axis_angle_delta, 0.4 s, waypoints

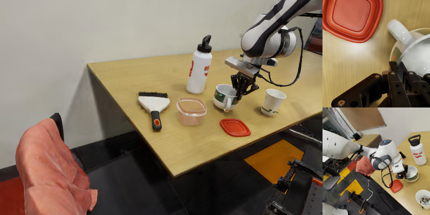R 499 -356 91, 1 0 -100, 97 -23 1, 8. Camera 261 540 534, 49 -68 -54, -75 -64 12

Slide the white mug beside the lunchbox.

position: 5.0 4.0 0.9; rotation: -0.05 0.34 -0.94 1.6; gripper: 0.0
